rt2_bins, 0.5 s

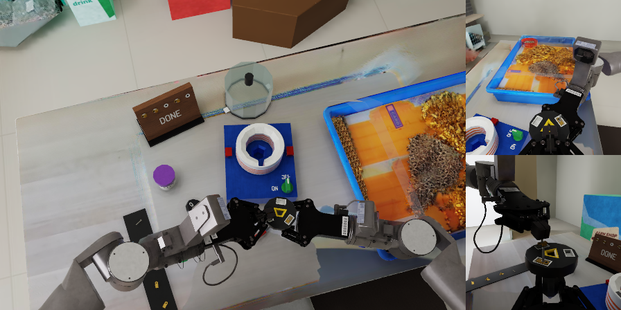R 310 -111 163, 45 90 0, 90 -45 -1, 20. L 309 -92 230, 6 -96 -28, -100 -6 1, 1. Camera 160 26 985, 34 -11 -93, -31 -95 0

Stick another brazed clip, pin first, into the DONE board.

0 128 128 128 128 128 128 255 130 155 117 170 134 148 255
